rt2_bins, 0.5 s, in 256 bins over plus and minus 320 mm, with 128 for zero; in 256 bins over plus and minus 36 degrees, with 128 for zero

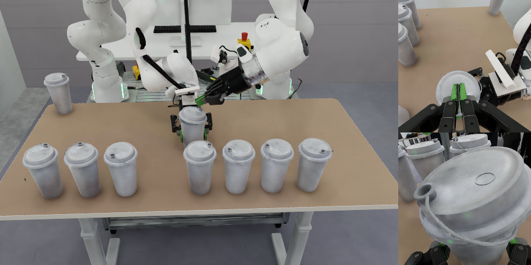R 592 -9 60, 96 7 -27, 7 -100 0, 68. L 584 12 196, -10 -82 -56, -99 12 0, 0. Camera 1487 -26 729, -81 3 -58, 4 100 0

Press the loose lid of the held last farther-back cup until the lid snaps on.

0 128 128 128 128 128 128 165 127 123 125 128 129 126 255
